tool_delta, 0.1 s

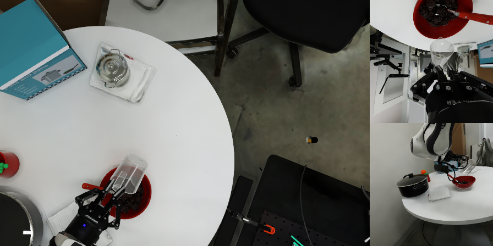R -181 913 -17, 48 43 76, -85 0 53, 22. Camera 1106, 0 99 17, 100 0 0

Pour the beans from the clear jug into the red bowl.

R470493531500530500478
